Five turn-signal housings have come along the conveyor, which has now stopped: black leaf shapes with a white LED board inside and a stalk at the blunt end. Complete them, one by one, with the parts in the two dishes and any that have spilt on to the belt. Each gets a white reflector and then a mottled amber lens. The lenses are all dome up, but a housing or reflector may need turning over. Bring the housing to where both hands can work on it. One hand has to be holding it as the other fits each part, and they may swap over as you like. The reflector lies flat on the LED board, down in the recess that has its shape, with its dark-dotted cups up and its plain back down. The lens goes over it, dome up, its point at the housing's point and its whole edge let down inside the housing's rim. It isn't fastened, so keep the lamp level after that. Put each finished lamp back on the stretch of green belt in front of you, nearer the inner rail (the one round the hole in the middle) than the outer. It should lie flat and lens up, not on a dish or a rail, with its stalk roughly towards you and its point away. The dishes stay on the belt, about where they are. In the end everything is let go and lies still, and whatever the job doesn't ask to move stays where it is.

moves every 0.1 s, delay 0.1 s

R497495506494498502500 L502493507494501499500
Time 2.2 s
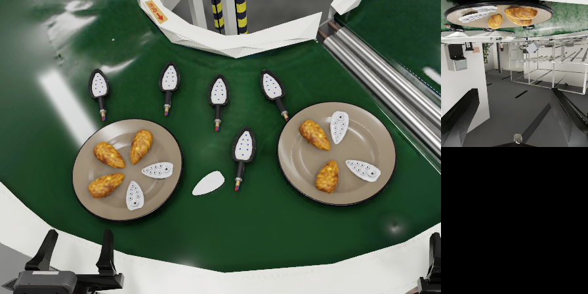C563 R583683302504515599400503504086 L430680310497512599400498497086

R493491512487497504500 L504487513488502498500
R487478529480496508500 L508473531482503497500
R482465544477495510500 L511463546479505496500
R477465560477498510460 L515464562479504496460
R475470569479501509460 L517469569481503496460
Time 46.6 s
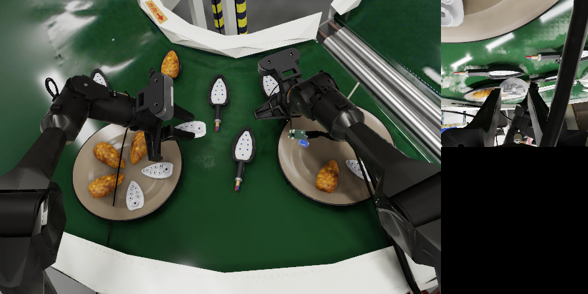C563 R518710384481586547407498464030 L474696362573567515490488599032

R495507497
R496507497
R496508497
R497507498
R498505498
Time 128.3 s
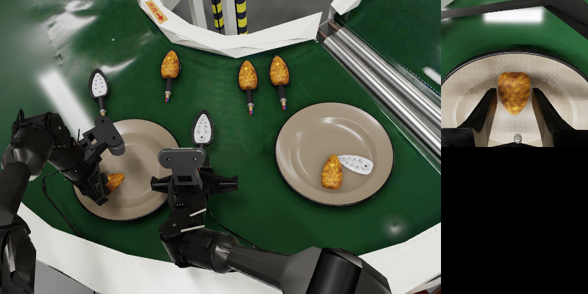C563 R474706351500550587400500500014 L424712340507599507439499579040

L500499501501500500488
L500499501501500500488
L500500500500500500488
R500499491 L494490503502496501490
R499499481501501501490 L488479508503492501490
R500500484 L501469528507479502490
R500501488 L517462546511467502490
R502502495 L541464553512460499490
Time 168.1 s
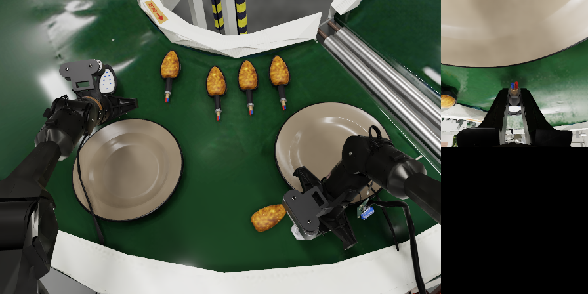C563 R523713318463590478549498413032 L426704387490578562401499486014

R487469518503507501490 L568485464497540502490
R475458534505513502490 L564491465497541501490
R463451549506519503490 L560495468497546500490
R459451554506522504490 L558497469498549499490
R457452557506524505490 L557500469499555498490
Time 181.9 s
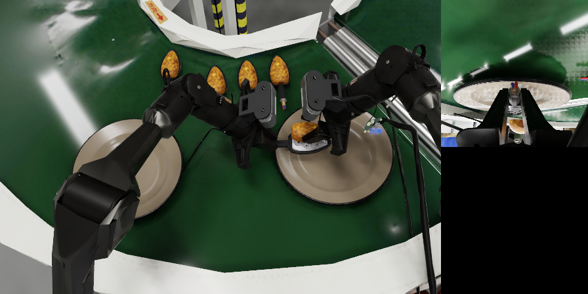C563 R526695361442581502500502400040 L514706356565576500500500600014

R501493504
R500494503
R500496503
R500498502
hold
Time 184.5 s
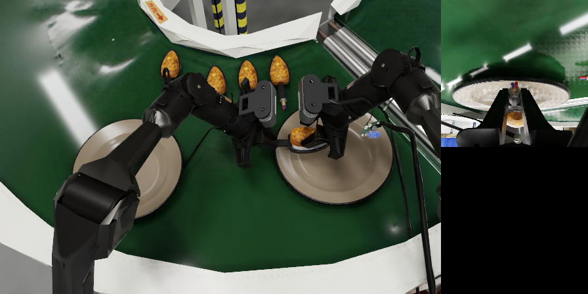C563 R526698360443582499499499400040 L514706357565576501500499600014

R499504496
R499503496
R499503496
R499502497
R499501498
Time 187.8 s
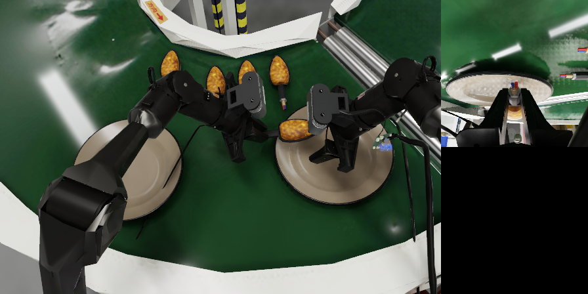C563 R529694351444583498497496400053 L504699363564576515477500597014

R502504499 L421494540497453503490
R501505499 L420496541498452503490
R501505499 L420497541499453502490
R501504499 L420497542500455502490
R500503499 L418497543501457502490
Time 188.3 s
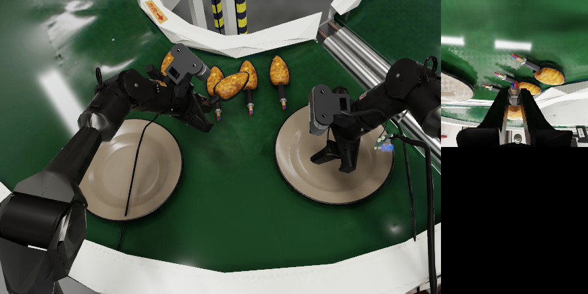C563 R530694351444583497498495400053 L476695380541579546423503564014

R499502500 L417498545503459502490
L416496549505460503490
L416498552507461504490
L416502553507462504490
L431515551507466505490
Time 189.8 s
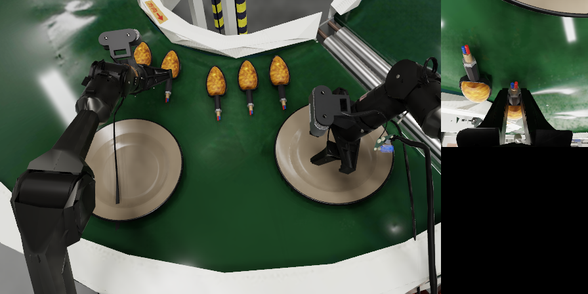C563 R529695351443582497498495400053 L441707407494579561401503487014

L495495507504502505490
L497498504502501503490
L498499502
hold
hold
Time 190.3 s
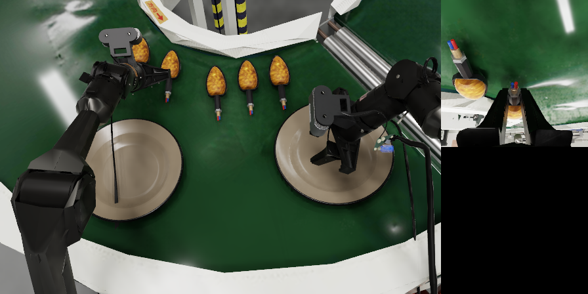C563 R529695351443582497498495400053 L440706409492577564401498489014

L500498501
L500498501
L500498501
L500498501
hold
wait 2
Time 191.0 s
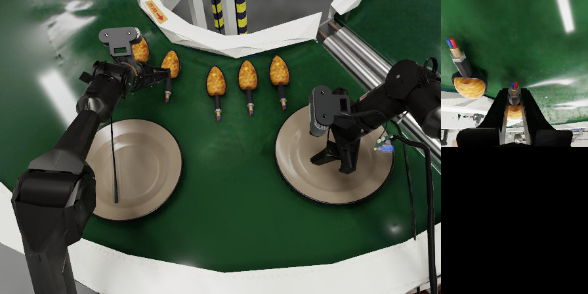C563 R529695351443582497498495400053 L440706409492576564401498489014

hold
L500505500
L501510500
L501515500501500500490
L501519499
L501522498
L501522498500501500490
L501516497
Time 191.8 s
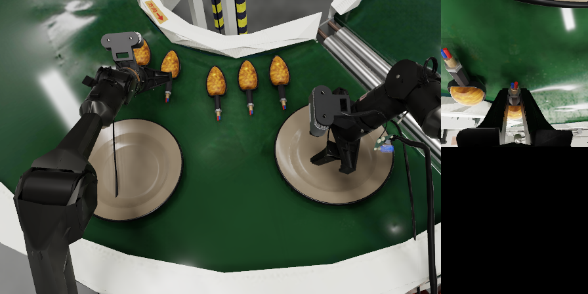C563 R529695351443582497498495400053 L440711410492575566401499489014

L501510497
L500506497499500500517
L500505497499500500517
L500505497498500500513
L500505497
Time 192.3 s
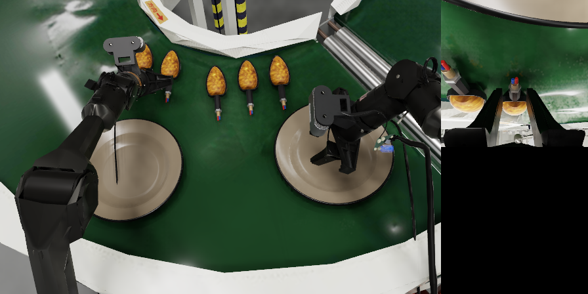C563 R529695351443582497498495400053 L440712410492574567401499489029

L500505496
L499505497
R512500497499504500500 L499492496
R524500493498507499500 L499479496
R544500488496512499527 L499472475498500500500
R557499485495516499527 L499465457498501500500
R563501483494518499515 L499470435497501500540
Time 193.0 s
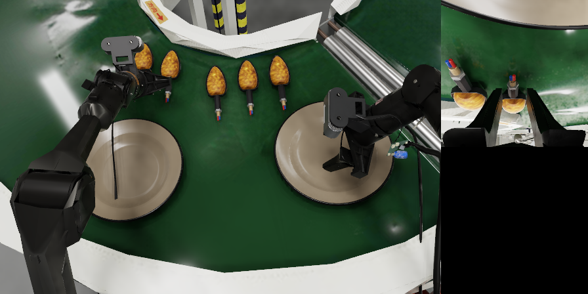C563 R538695348443582500489492401071 L439708405492576564401498490029

R563504482493519500500 L500479423495502500540
R550510484492516500500 L501489417495502500536
R538514486492512500500 L502494417495502500517
R520512490494506500500 L502499418496502500506
R509508492496503500500 L502504418497503500500
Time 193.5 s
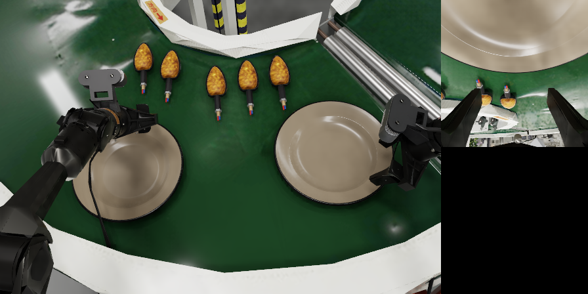C563 R559696342444583507467485407079 L437698372493580560400497491079

R503504494 L501512432497502500500
R501504494 L501518447496502501500
R501503494 L501518471496501501500
R501503494 L502515487496501500500
R501503495 L502512497496500500500
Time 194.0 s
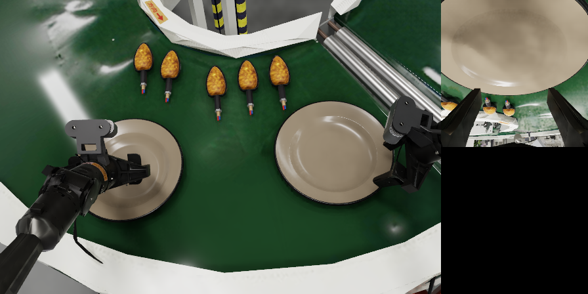C563 R560697342444583507465484408079 L436697348494580559400497494079

R501502496 L502512499496501500500
R500501497 L502513500496500500500
R500501497 L502513500496501500500
R500501498 L501512500496500500500
R500500498 L501510500497500501500
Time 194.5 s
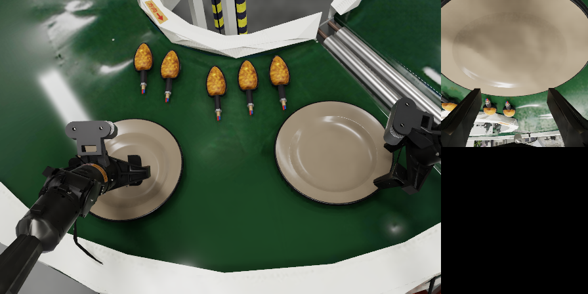C563 R560698341444583506465483408079 L436699348494581558400497494079

L500506500
L500503500
hold
hold
hold
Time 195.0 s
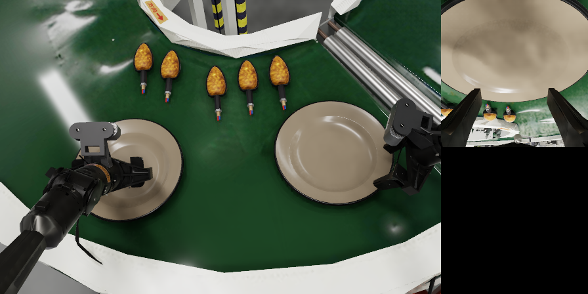C563 R560698341444583505465482408079 L436700348494582557400496494079

hold
hold
hold
hold
hold
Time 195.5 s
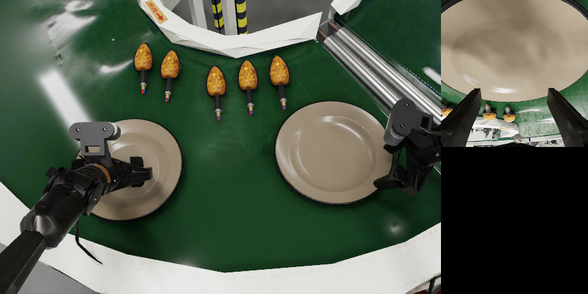C563 R560698341444583505465482408079 L436700348493582557400496494079

hold
hold
hold
hold
hold
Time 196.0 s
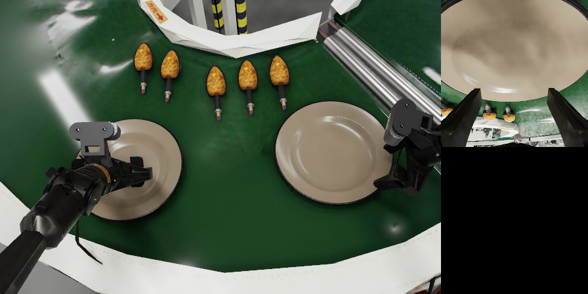C563 R560698341444583505465482408079 L436700348493582557400496494079

done
